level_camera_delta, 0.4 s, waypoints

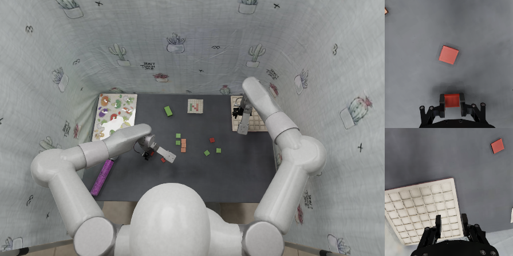R 251 1081 477, 0 100 0, -99 0 15, 33. L -199 1192 318, -1 100 0, -44 0 -90, 23. Camera 1223, 1 93 36, 100 -1 0

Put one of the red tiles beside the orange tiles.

R500500500500500500501 L644496546500465499490
